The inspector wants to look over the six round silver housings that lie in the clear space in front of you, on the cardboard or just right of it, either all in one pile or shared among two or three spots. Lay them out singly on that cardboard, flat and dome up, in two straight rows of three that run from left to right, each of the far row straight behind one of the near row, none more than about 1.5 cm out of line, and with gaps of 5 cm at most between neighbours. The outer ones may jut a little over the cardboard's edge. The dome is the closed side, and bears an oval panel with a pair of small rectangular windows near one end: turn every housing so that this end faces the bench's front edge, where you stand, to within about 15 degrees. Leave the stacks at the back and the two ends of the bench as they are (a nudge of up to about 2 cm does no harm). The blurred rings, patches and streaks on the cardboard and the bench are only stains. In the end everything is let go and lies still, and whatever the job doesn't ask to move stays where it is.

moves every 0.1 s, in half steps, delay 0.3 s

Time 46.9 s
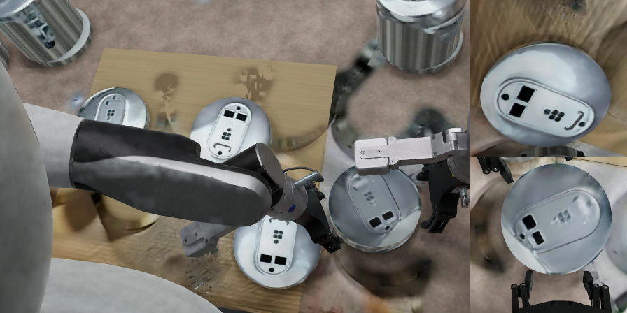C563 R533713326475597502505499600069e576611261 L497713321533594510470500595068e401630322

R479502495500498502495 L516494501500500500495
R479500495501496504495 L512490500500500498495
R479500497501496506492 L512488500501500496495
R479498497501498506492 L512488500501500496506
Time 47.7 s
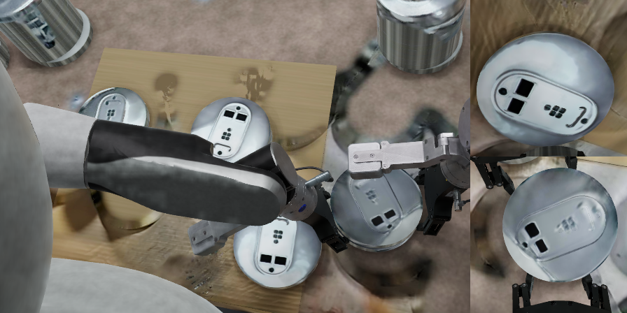C563 R533714326477597502506499600066e576611261 L499714321531594511470499595069e404630322

R478468501501498506500 L513466504
R478482503501498506500 L513482506e503486506
R476490502501496506500 L511490502e505488505
R476490502501496506500 L511490504
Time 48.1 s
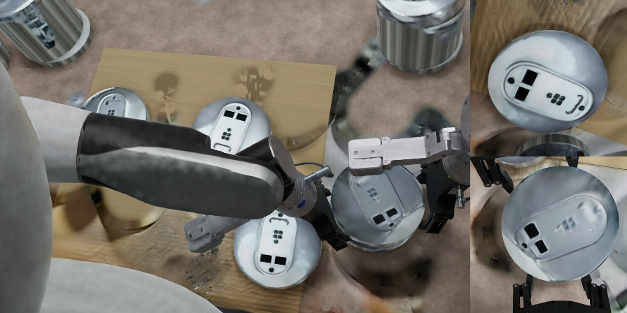C563 R533710325477597501506500600065e576610260 L499709321531595510470499595068e404628323

R476492502501496506500 L512490502
R476492502501496506500 L512490502
R478492501501496506500 L512492502
R478492500501496506500 L512492502
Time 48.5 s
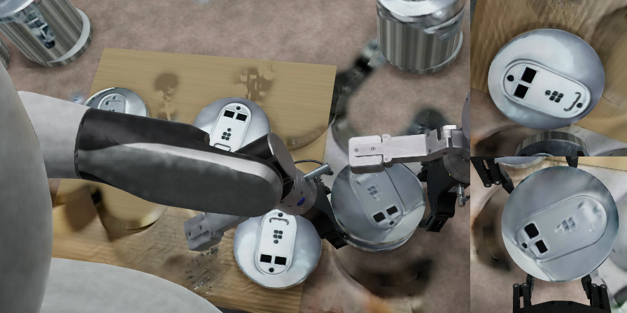C563 R533709325477597501506500600065e576609260 L499708321531594510470499595068e403627324

R476492500501496506500 L512492502
R476492502501498506500 L512492502
R476492502501498506500 L511492502
R476492500501496506500 L511492502
R476492500501496506500 L512492502
R459492496501500506500 L494492503499502496500
R442492495501504506500 L476492502499506496500
R409490488501508506500 L444492503500512498500
R386490486501512506500 L420494505500516498500
R374488486501512508506 L410496504500518498500
R374488486501512508500 L412496504500518498500e417448511
R376488487503512508500 L413494504499518496500e422444506
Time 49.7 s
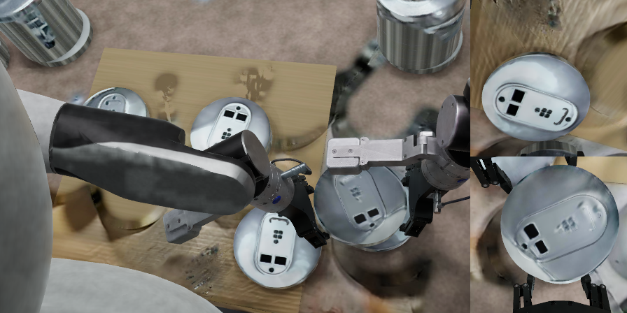C563 R524710324478598503514500599064e576611261 L490708322532594508477499597068e395624326

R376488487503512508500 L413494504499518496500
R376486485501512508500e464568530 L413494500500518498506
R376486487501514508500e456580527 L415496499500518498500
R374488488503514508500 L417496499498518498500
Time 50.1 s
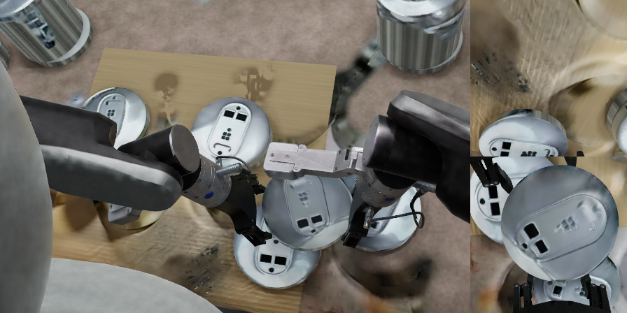C563 R504710320479598506528500596063e572617267 L470708323533594504491499600067e378614327

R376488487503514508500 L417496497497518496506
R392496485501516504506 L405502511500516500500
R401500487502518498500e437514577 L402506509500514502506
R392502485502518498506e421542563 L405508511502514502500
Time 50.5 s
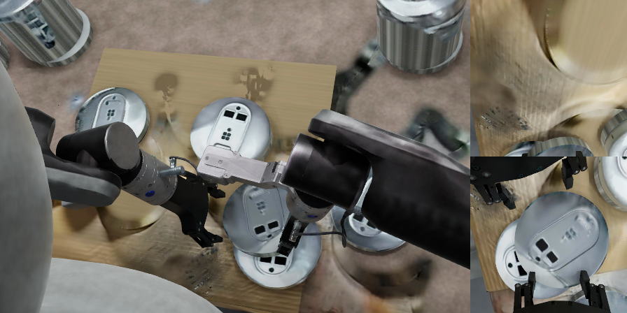C563 R481708318477597510539500592060e563630274 L453708323535594498506500600064e363605324

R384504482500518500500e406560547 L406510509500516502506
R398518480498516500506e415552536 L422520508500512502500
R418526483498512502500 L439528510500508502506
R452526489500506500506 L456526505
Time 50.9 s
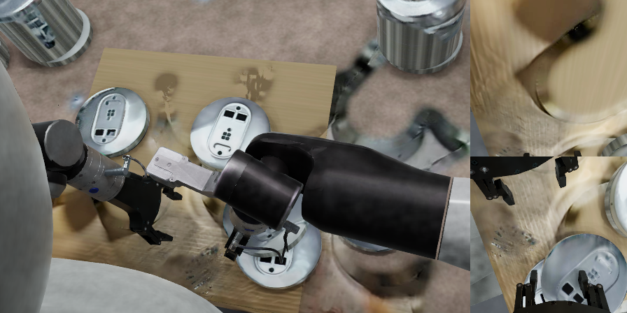C563 R463708316479597514550499586056e553635284 L434709323534594493519500598060e352598318

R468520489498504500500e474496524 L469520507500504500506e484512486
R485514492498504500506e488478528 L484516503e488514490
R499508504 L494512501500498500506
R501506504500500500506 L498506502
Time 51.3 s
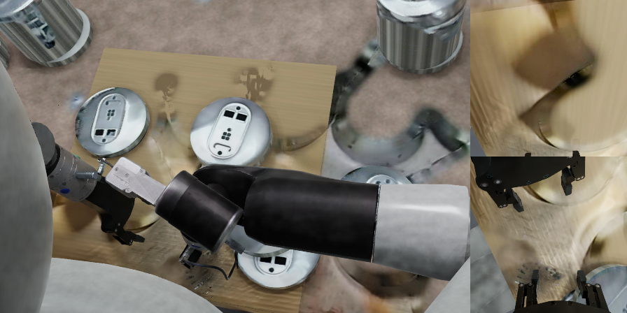C563 R448713312479597514557500582051e540641290 L423714324533594491527500596056e347597315

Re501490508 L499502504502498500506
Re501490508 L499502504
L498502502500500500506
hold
